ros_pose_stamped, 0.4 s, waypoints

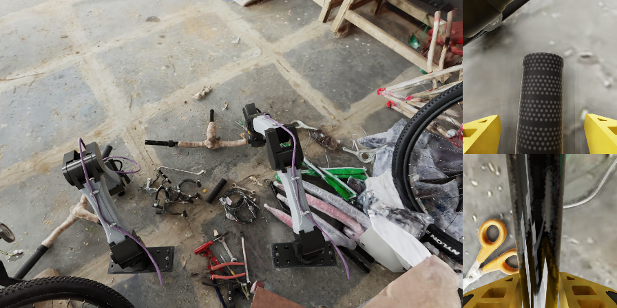R 528 -175 71, 25 -19 -95, -97 -5 -24, 22. L 360 493 20, 40 45 -80, 66 -75 -9, 60. Camera -130 -30 1123, 49 -1 -87, -3 -100 -1
right_pose: {position: {x: 0.5280, y: -0.1753, z: 0.0705}, orientation: {x: -0.707, y: 0.689, z: -0.158, w: 0.017}}
right_gripper: {position: 0.0219}
left_pose: {position: {x: 0.3600, y: 0.4925, z: 0.0200}, orientation: {x: -0.892, y: -0.319, z: -0.281, w: 0.152}}
left_gripper: {position: 0.0595}

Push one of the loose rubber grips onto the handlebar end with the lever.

right_pose: {position: {x: 0.5278, y: -0.1753, z: 0.0705}, orientation: {x: -0.707, y: 0.689, z: -0.157, w: 0.016}}
right_gripper: {position: 0.0000}
left_pose: {position: {x: 0.3666, y: 0.4996, z: 0.0126}, orientation: {x: -0.887, y: -0.320, z: -0.295, w: 0.154}}
left_gripper: {position: 0.0604}
